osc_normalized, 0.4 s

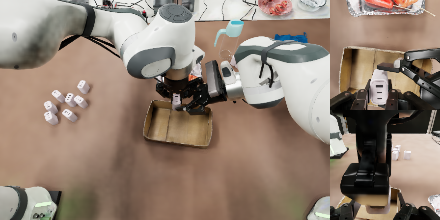R 367 -3 163, -1 90 -43, 100 1 0, 64. L 366 5 172, -1 -1 -100, 0 -100 1, 29. Camera 7 0 782, 46 7 -89, 4 -100 -5

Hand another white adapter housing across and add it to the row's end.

[-0.005, 0.003, 0.000, -0.008, -0.005, 0.006, 0.76, -0.002, 0.004, 0.000, 0.000, 0.000, 0.000, 0.99]
